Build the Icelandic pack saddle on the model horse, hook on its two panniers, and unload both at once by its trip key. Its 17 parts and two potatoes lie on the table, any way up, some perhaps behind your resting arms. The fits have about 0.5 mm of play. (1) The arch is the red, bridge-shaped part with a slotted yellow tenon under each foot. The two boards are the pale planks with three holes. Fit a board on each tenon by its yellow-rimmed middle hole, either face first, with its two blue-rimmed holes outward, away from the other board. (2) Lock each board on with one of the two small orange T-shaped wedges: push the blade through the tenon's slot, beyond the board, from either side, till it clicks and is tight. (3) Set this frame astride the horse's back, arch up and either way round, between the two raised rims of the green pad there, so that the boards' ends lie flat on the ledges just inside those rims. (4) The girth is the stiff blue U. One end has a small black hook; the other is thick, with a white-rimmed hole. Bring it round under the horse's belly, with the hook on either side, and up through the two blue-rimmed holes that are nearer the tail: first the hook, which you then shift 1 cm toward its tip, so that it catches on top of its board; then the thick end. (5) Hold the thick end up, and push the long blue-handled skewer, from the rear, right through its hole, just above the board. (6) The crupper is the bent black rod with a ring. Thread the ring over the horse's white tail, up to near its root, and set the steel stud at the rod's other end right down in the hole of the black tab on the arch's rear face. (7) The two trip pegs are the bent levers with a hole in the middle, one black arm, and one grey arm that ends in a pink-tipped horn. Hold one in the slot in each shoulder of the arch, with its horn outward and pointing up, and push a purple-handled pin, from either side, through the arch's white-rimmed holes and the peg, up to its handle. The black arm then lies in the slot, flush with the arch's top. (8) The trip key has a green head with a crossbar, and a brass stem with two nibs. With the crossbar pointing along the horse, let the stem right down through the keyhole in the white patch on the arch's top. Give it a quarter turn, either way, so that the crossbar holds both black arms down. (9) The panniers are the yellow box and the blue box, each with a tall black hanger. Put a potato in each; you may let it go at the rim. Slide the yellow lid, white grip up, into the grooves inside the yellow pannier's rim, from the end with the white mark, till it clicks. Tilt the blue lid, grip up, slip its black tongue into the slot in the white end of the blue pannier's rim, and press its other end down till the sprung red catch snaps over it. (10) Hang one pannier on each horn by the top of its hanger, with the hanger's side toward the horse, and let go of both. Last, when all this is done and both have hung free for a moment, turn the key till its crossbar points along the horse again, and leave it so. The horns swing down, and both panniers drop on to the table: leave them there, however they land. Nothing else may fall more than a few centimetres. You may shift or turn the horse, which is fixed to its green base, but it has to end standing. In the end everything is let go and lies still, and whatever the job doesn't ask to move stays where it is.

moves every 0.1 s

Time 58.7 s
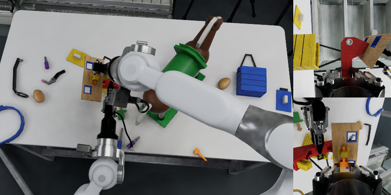C569 R457709352451578540414448496020e570636277 L470724350502490599503401490026e414757205

R500501493
R500501493
R499502493
R499503494
R499503495
